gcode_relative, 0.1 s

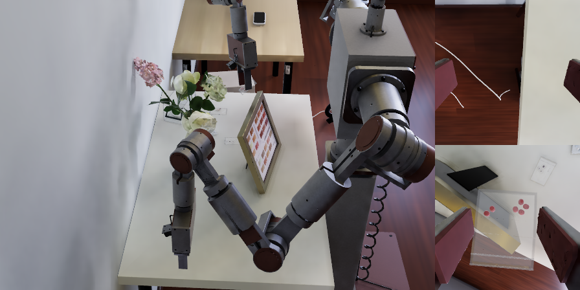R 336 -252 259, -12 21 -97, 37 -90 -24, 49. L 478 415 149, 2 -1 -100, -1 -100 1, 84. Camera 339 1498 1289, 4 -80 -59, -100 -5 0

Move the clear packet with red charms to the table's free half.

T1 G91 G1 X-7.0 Y33.2 Z8.4 A-1.6 B-3.8 C5.0 S44.7
